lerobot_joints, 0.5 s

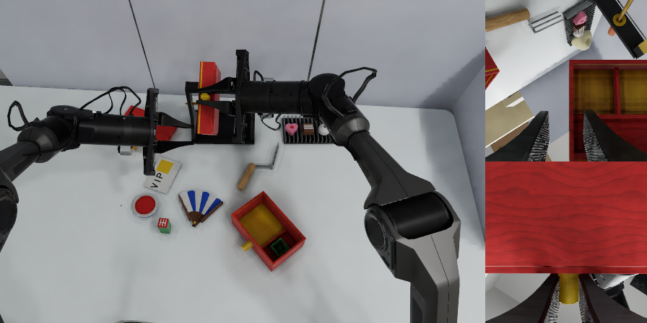R joints 19 130 -112 81 59 47, 475 56 254, 16 96 -24, -85 1 -53, 14. L joints -3 118 -79 -80 63 -22, 442 94 175, 24 -89 -40, 84 -1 54, 25. Camera 11 -37 827, 50 2 -87, 5 -100 0
{"right_j1.pos": 19.5, "right_j2.pos": 130.0, "right_j3.pos": -111.6, "right_j4.pos": 80.5, "right_j5.pos": 58.6, "right_j6.pos": 47.1, "right_grip.pos": 14, "left_j1.pos": -2.9, "left_j2.pos": 118.4, "left_j3.pos": -78.8, "left_j4.pos": -79.9, "left_j5.pos": 63.2, "left_j6.pos": -22.1, "left_grip.pos": 25}

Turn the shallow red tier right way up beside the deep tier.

{"right_j1.pos": 19.5, "right_j2.pos": 130.0, "right_j3.pos": -111.6, "right_j4.pos": 80.5, "right_j5.pos": 58.6, "right_j6.pos": 47.1, "right_grip.pos": 0, "left_j1.pos": -5.7, "left_j2.pos": 121.0, "left_j3.pos": -81.4, "left_j4.pos": -81.4, "left_j5.pos": 60.4, "left_j6.pos": -22.4, "left_grip.pos": 25}
